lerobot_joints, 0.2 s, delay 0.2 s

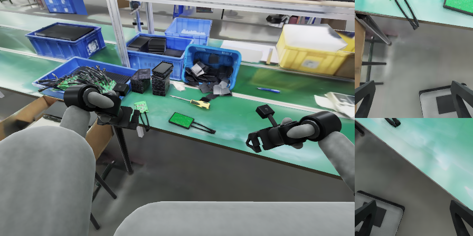R joints 12 47 7 -136 44 74 1, 460 -243 169, 47 17 -86, 34 -94 0, 89. L joints 2 30 10 -130 54 89 19, 499 250 228, 49 -9 -87, -18 -98 0, 89. Torso joints 700. Base. Camera 62 60 694, 70 0 -71, 0 -100 0
{"right_j1.pos": 12.5, "right_j2.pos": 46.9, "right_j3.pos": 6.8, "right_j4.pos": -136.1, "right_j5.pos": 44.3, "right_j6.pos": 74.1, "right_j7.pos": 1.0, "right_grip.pos": 99, "left_j1.pos": 2.1, "left_j2.pos": 30.3, "left_j3.pos": 10.2, "left_j4.pos": -130.5, "left_j5.pos": 54.2, "left_j6.pos": 89.2, "left_j7.pos": 19.3, "left_grip.pos": 99, "t1.pos": 699.7, "forward.pos": 0.0, "left.pos": 0.0, "turn_left.pos": 0.0}

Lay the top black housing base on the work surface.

{"right_j1.pos": 12.5, "right_j2.pos": 46.9, "right_j3.pos": 6.8, "right_j4.pos": -136.1, "right_j5.pos": 44.2, "right_j6.pos": 74.1, "right_j7.pos": 1.0, "right_grip.pos": 99, "left_j1.pos": 2.1, "left_j2.pos": 30.3, "left_j3.pos": 10.2, "left_j4.pos": -130.5, "left_j5.pos": 54.2, "left_j6.pos": 89.2, "left_j7.pos": 19.3, "left_grip.pos": 99, "t1.pos": 699.6, "forward.pos": 18.3, "left.pos": 6.7, "turn_left.pos": -0.4}
